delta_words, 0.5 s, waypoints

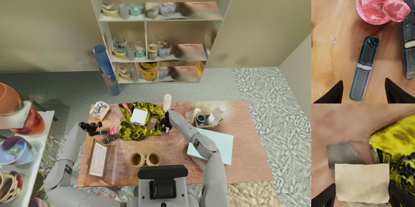R 108 1419 552, -10 97 -24, -92 0 39, 69. L -504 1365 502, 28 94 20, 39 8 -92, 55. Camera 1452, 1 87 50, 100 -1 0

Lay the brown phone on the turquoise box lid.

R down 1 away 1 tipaway 0 open 18 L right 0 open 1
